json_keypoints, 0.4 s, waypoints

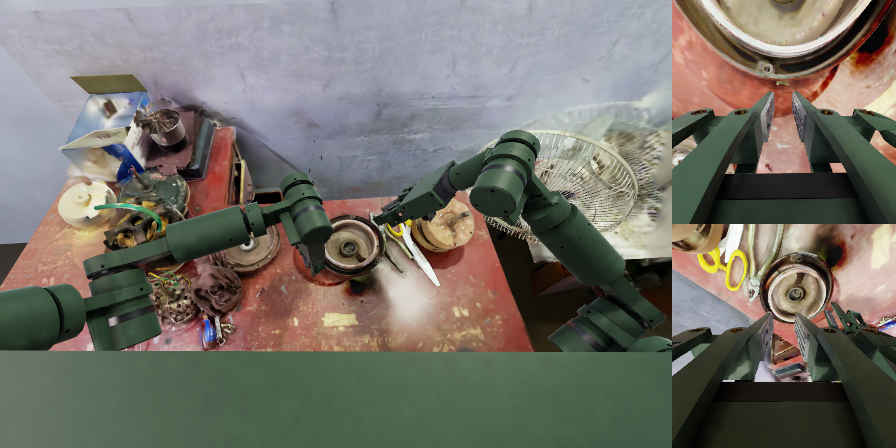R 529 -113 188, 26 41 -87, -80 59 4, 27. L 467 61 31, 1 -1 -100, -82 -57 0, 22. Base. Head 0 58. Camera 115 -3 811, 53 0 -85, 0 -100 0
{"right": {"points": [496.9, -162.3, 293.0, 547.6, -127.1, 187.4, 509.5, -99.1, 189.1]}, "left": {"points": [465.8, 63.1, 151.0, 449.9, 49.3, 31.0, 484.6, 73.3, 31.0]}, "base": [0.0, 0.0, 0.000], "head": [0.000, 1.010]}

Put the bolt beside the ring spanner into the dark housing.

{"right": {"points": [496.9, -162.4, 293.0, 548.2, -127.5, 187.4, 509.1, -98.7, 189.1]}, "left": {"points": [472.5, 56.0, 141.4, 454.3, 40.7, 21.4, 494.2, 67.9, 21.6]}, "base": [0.0, 0.0, 0.001], "head": [0.000, 1.008]}
